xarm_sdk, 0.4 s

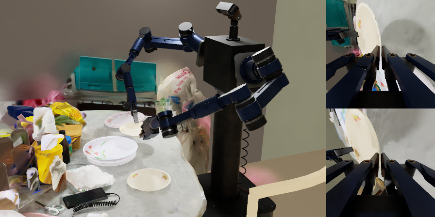R 428 -136 94, 2 70 -72, -15 -71 -69, 4. L 453 53 93, 7 -79 -61, 2 61 -79, 4. Camera 935 1678 851, -32 -88 -34, -94 34 0
right.set_servo_cartesian([428.0, -136.3, 94.0, -136.2, 5.2, -7.3])
right.set_gripper_position(46)
left.set_servo_cartesian([453.1, 53.0, 93.0, -127.4, 3.3, -177.2])
left.set_gripper_position(41)

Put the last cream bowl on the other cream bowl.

right.set_servo_cartesian([423.8, -110.4, 95.6, -134.8, 6.0, -8.4])
right.set_gripper_position(0)
left.set_servo_cartesian([452.7, 78.1, 95.5, -127.6, 3.3, -178.0])
left.set_gripper_position(0)
